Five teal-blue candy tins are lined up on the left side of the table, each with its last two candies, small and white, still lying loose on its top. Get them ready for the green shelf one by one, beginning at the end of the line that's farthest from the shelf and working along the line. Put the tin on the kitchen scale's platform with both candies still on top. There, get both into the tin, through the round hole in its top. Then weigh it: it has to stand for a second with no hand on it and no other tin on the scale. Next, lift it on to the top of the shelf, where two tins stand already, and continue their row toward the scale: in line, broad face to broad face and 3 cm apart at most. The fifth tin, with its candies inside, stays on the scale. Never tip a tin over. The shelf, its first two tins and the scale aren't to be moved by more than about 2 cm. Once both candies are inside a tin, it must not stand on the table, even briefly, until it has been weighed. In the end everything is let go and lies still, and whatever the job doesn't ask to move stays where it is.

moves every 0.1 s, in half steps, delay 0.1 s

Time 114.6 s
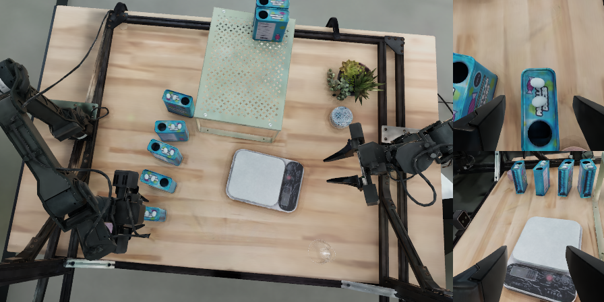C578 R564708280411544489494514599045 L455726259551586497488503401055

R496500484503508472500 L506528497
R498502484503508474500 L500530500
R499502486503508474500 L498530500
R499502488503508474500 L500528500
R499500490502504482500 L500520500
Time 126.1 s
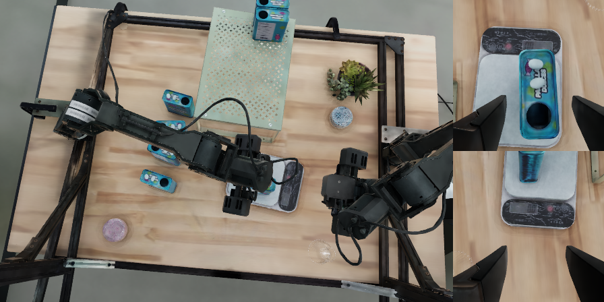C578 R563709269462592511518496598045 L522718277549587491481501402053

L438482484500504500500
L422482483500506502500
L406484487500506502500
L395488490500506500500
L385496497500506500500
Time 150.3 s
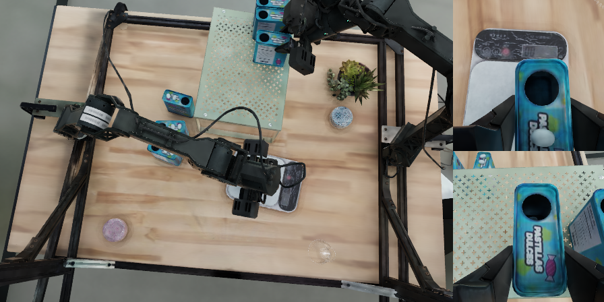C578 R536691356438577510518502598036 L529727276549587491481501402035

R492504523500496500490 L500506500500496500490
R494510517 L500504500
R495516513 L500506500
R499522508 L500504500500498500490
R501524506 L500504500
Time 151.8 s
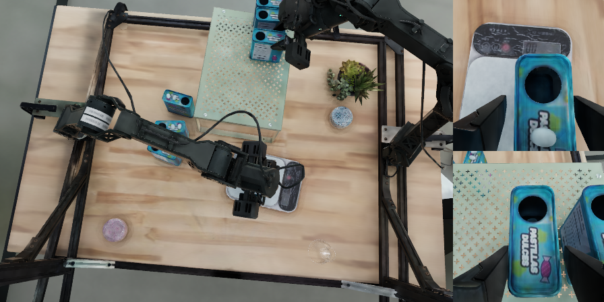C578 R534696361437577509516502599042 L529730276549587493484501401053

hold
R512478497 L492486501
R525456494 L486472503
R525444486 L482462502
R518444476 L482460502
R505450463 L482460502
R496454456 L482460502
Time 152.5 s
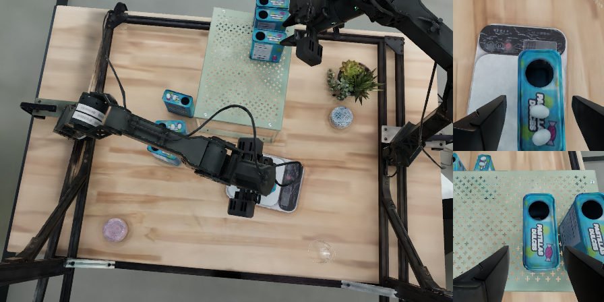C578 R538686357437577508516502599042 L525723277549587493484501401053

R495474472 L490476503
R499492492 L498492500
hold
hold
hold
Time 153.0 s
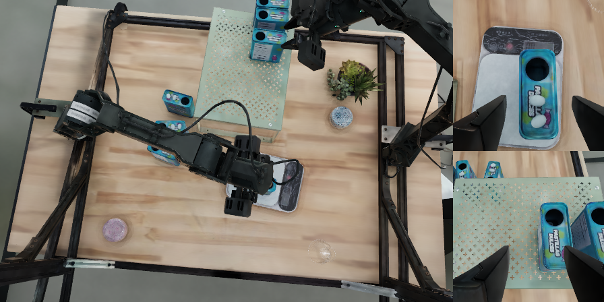C578 R538681353437577509516502599042 L524719277549587493484501401053

hold
L496498502
L485492509
L468484519502504500500
L450476527502506500500
L435476534500508502500
L421478538500510502500
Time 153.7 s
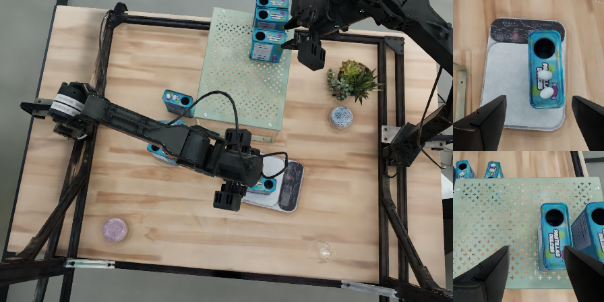C578 R538681353437577509516502599042 L516715281549587492482502402053

L410482543500512502500
L400490544500512500500
L392498545500512500500
L390510545500512500500
L389520541498512500500
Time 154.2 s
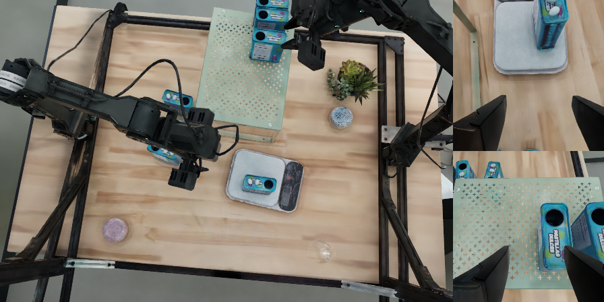C578 R538681353437577509516502599042 L492712292547587487473501404053

L393528536500512500500
L401534532500510500500
L412538525500510500500
L426540521500508500500
L441536516500508500500
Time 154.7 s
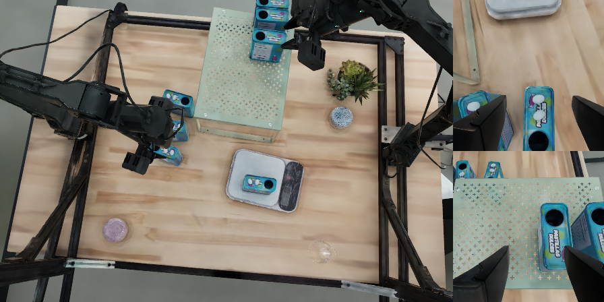C578 R538681353437577509516502599042 L467719300546587483464500407053

L457528510498506500500
L475516506
L490506501
hold
hold
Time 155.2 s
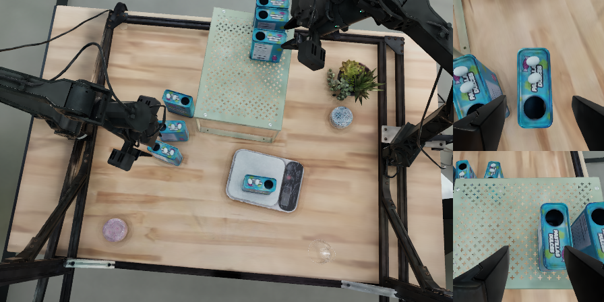C578 R538681353437577509516502599042 L459724302545587480461499408053

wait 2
R495504494498498498500
R482514476493498493500
R463528449489498487500
R448540423484498481500
R442554401482498476500
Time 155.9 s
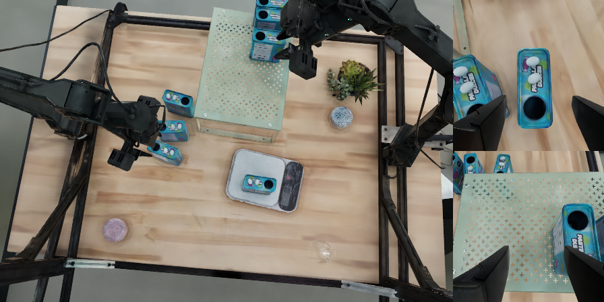C578 R533685346442581504515506599042 L459724302545587480461499408053

R442560379483498471500
R449566362487500467500
R457568349491500465500
R473568344497500464500
R487564345503498468500
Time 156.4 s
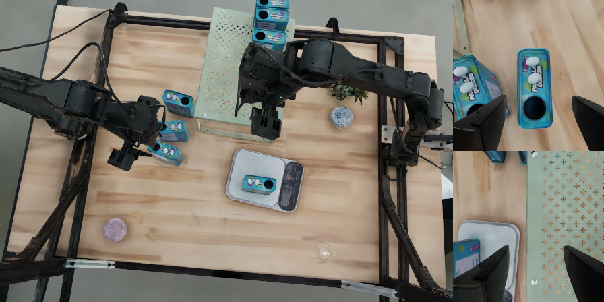C578 R520701312467594494516512598042 L459724302545587480461499408053

R498560358507498471500
R508552373510498477500
R514542394510500481500
R514532420511500487500
R510518455507500493500
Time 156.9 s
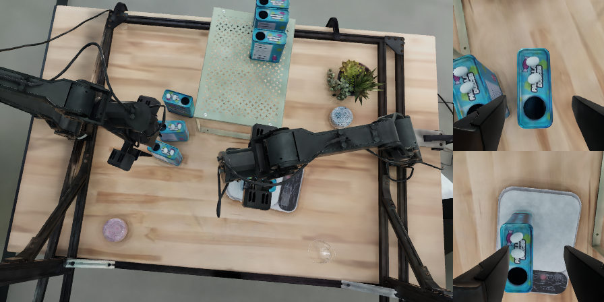C578 R521714280487599501515500599042 L459724302545587480461499408053

R504506483
hold
hold
hold
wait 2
R500500500500500500464
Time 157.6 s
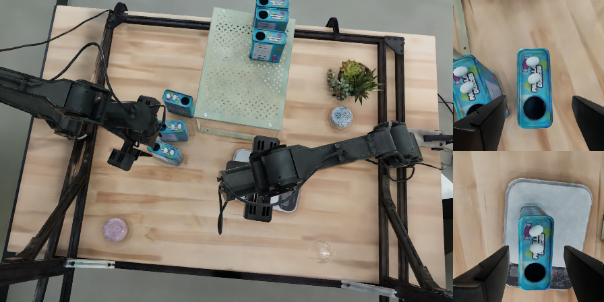C578 R522715276489599504515498599042 L459724302545587480461499408053

R500500500500500500464
R500500500500500500477
hold
hold
hold
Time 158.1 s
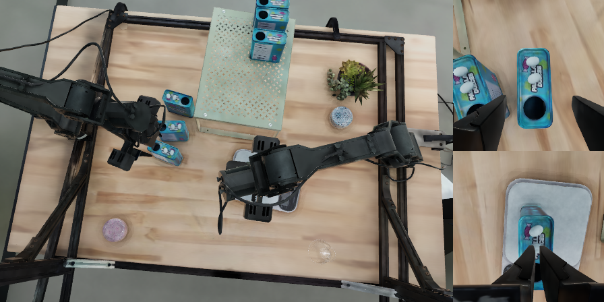C578 R522715276489599504515498599004 L459724302545587480461499408053

hold
R490506503500500502500
R480512506500502504500
R476514506501502506500
R476518506501502506500
R482520506
R490524503
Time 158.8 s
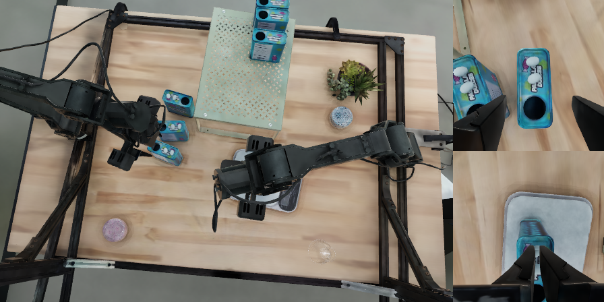C578 R518718277485599504516498599004 L459724302545587480461499408053

R496520502
R500516500
R500508500
hold
R506502499
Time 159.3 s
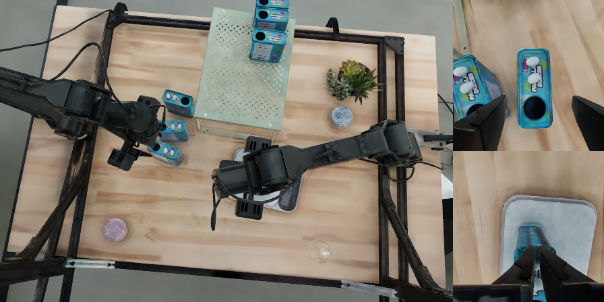C578 R517722278485599504517498599004 L459724302545587480461499408053

R514502499
R518506498
R516508498
R516504496
R518500496
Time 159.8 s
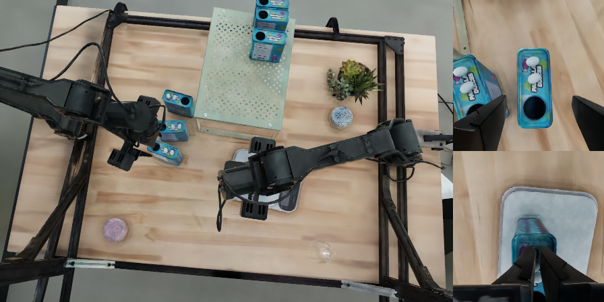C578 R521723277485599505516498599004 L459724302545587480461499408053

R522500496
R522502496
R520502496
R518500496
R518502498
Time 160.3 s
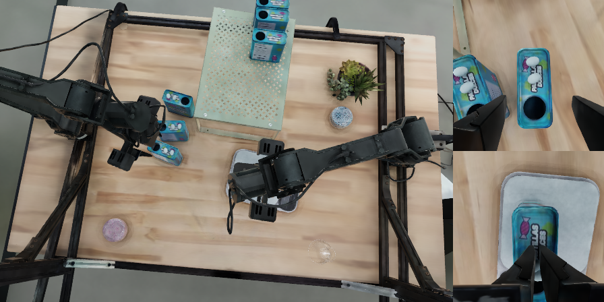C578 R526723276485599505516498599004 L459724302545587480461499408053

R518502496
R518500496
R518500496
R510490499500500502500
R504478500
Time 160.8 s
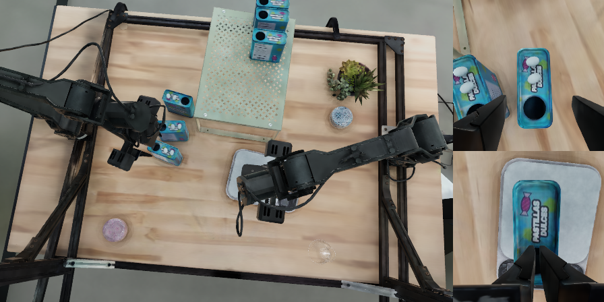C578 R530722276485599505516498599004 L459724302545587480461499408053

R502478500501500508540
R500482500501500514540
R500488500504500524538
R500490500505500532519
R502492500505500536507
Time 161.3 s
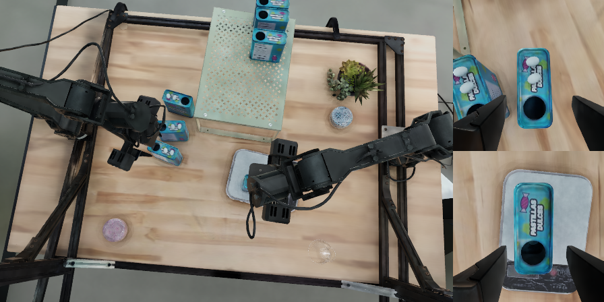C578 R530718276473596507516498599050 L459724302545587480461499408053

R500490500506502538500
R502490500508502537500
R502490500508500537500
R502490500505500532500
R500492500502500524500
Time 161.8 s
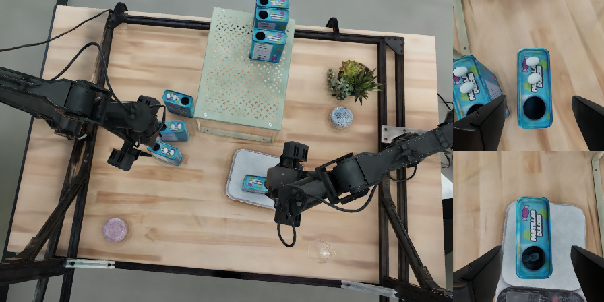C578 R530716275444582512516497599053 L459724302545587480461499408053

R500496502501500512500
hold
hold
hold
L508506499502500500489
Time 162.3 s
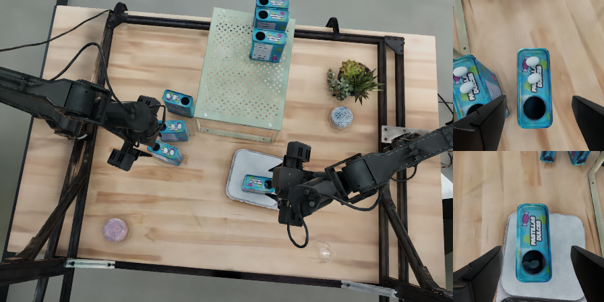C578 R530715275438577512516497599053 L459724302545587480461499408053

L516514494502500500489
R498510500 L522518494500500500493
R494518501 L522518494
R494522499 L520518494500498500500
R494526499 L517520492
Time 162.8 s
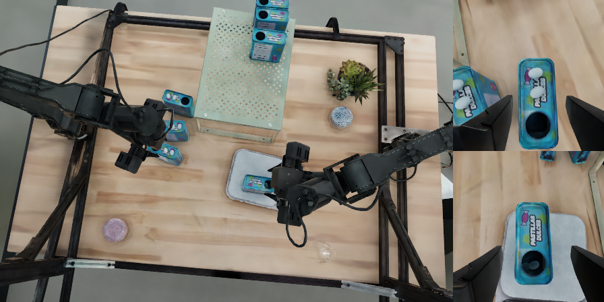C578 R530718276438577513517497599053 L463727300545587480461499408043

R496526500 L514524495
R498522500 L512524497
R498512500 L506514497
R498514500 L506514497
R500516500 L508516497
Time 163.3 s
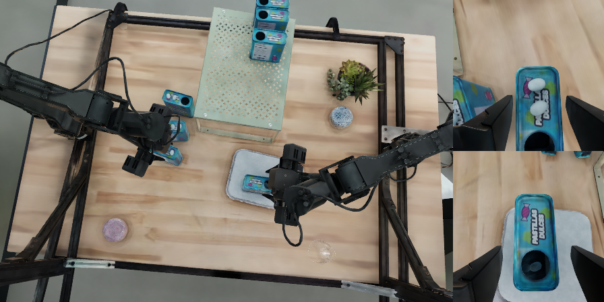C578 R529722276438577513517497599053 L466732299545587480461499408043

R500516500 L508516497
R498514500 L508514499
R498514500 L506514497
R500514498 L504514498
R500514500 L504512500
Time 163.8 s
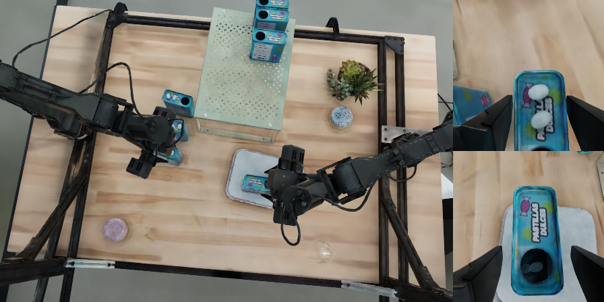C578 R529726276438577513517497599053 L467735299545587480461500408043

R500508500500502500471 L502508500500498500481
R500502500500502500471 L500504500500500500481
R498500500500500500482 L500500500500500500489
R498500498500500500490 L500500502500500500490
R500500498500500500489 L502500502500500500490
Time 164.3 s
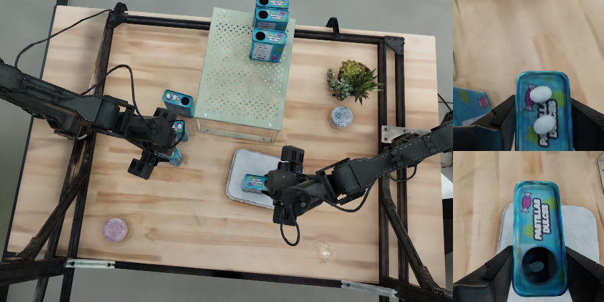C578 R529727276438577513517497599036 L468737299546587481462499408035

R500500500500500500489
R500490500 L500494500
R500480500 L500490500
R500472500 L500484500
R498468498 L502480500
R500480500 L502486500
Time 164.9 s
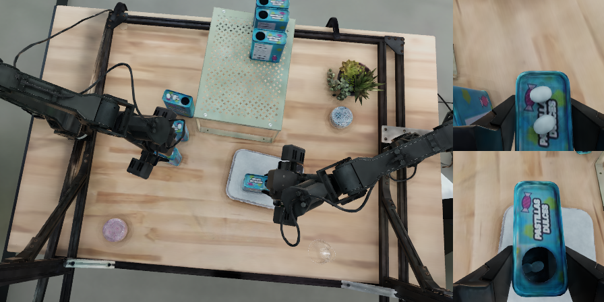C578 R529723276438578513517497599036 L467735299545587481461499408035

R500490500 L502494500
hold
hold
R498486502 L510498495500498498490
R498474502 L515498489500496498490
R500468502 L519500486
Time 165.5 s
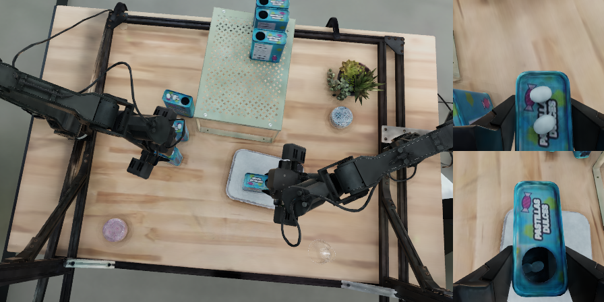C578 R529720276438577513517497598036 L469734298546587481462500407035

R500470502 L517500486500496500490
R501472508 L517500488500494500490
R501474514 L517500486
R502476516 L517500486500496500490
R501474514 L517500488500496500490
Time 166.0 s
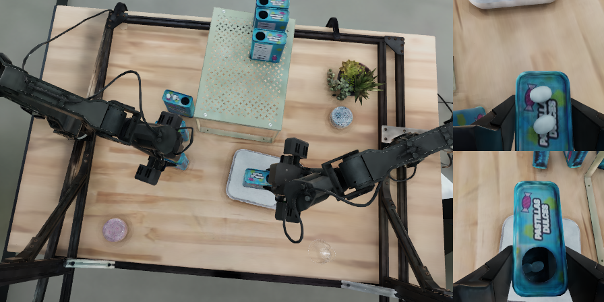C578 R529714278438577513517497598036 L473734295547587483465500406035

R500472516 L519500488500496500490
R500474516 L519500488500494500490
R500474516 L517500486
R502476516 L517500488500496500490
R502478518 L519500488500496500490
